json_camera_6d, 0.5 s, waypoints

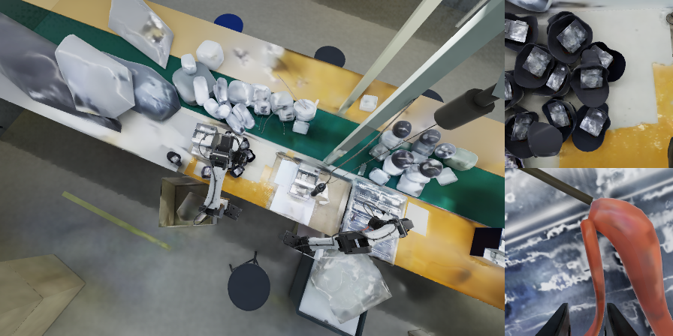R 699 333 1202, 4 16 99, 73 67 -14, 23. L -94 -81 1103, 20 -16 97, 91 41 -12, 98. Camera 1343, 2 -27 -96
{"right": {"position": [0.699, 0.333, 1.202], "rotation": [0.683, -0.725, 0.090, 0.729, 0.670, -0.142], "gripper": 0.023}, "left": {"position": [-0.094, -0.081, 1.103], "rotation": [0.374, -0.900, -0.226, 0.906, 0.406, -0.119], "gripper": 0.098}}

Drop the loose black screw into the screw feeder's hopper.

{"right": {"position": [0.604, 0.164, 1.245], "rotation": [0.950, -0.310, -0.027, 0.294, 0.923, -0.247], "gripper": 0.023}, "left": {"position": [-0.094, -0.081, 1.102], "rotation": [0.374, -0.900, -0.226, 0.906, 0.406, -0.119], "gripper": 0.098}}
